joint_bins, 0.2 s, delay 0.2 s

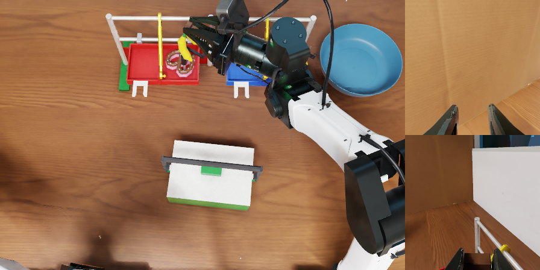R joints 24 109 71 39 -43 3, 455 58 286, 42 91 1, 91 -42 -4, 21. L joints 79 53 31 18 24 0, 127 571 303, 55 83 -4, 83 -55 0, 24. Camera 28 32 901, 33 1 -94, 1 -100 -1

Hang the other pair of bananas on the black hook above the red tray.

128 128 129 126 127 127 27 128 128 128 128 128 128 69
